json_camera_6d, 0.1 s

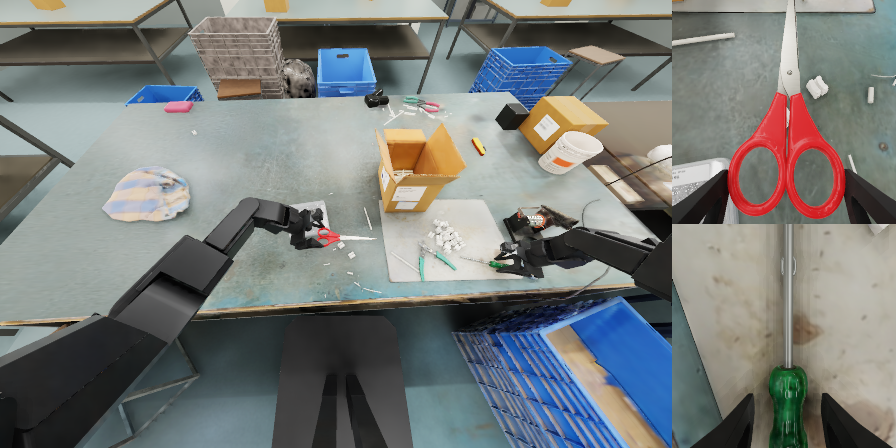R 552 137 634, -30 41 86, 26 -84 49, 41. L -50 39 617, 71 35 61, 0 86 -51, 69. Base. Camera 637, 0 -50 -86
{"right": {"position": [0.552, 0.137, 0.634], "rotation": [-0.917, -0.369, -0.150, 0.256, -0.836, 0.486], "gripper": 0.041}, "left": {"position": [-0.050, 0.039, 0.617], "rotation": [0.705, -0.361, -0.610, 0.004, 0.862, -0.507], "gripper": 0.069}, "base": [0.000, 0.000, 0.000]}

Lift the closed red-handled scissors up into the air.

{"right": {"position": [0.553, 0.141, 0.630], "rotation": [-0.923, -0.365, -0.121, 0.260, -0.824, 0.503], "gripper": 0.042}, "left": {"position": [-0.050, 0.039, 0.617], "rotation": [0.704, -0.360, -0.611, 0.002, 0.863, -0.506], "gripper": 0.040}, "base": [0.000, 0.000, 0.000]}
